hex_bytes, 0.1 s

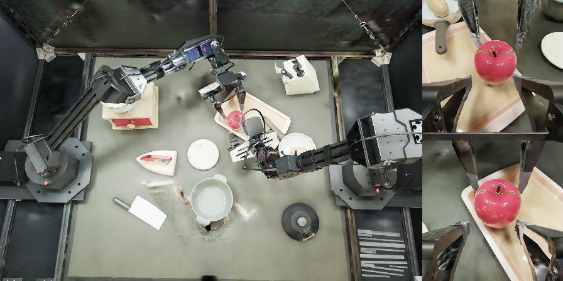R 88 964 319, -36 57 74, 91 3 42, 53. L 70 964 381, 34 58 -74, -91 0 -42, 54. Camera 1001, 0 96 28, 100 0 0

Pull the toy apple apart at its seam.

800800800800800800004800800800800800800000
